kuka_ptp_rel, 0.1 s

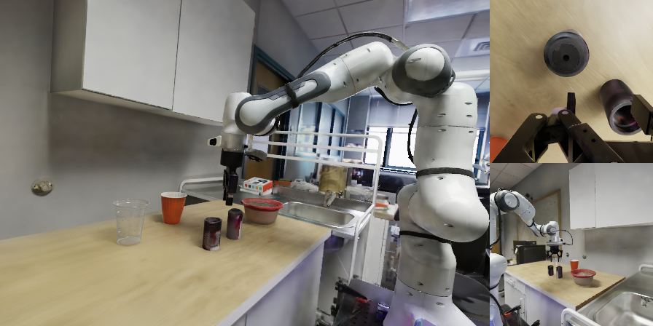R joints 18 1 -6 -119 -1 122 -33, 540 119 289, 2 1 -100, -72 70 -1, 61. Camera 85 741 464, 54 -84 -6, -83 -54 9

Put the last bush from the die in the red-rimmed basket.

PTP_REL {A1 -0.55, A2 0.06, A3 -0.61, A4 -0.39, A5 -0.10, A6 0.40, A7 4.28}
GRIP(40.8)
